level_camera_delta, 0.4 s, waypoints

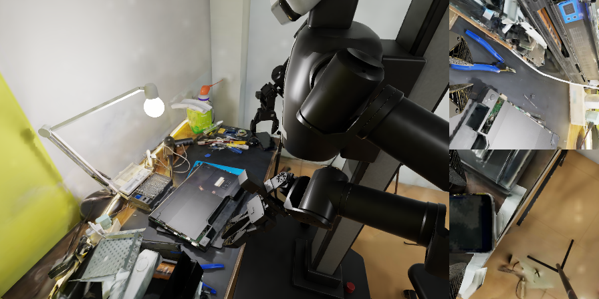R 210 709 1047, 0 100 0, 98 0 20, 92. L 3 617 375, -71 69 -15, -8 14 99, 22. Camera 717, 0 61 79, 100 0 0

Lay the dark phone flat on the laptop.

R500500500501500500453 L500500499500501500501
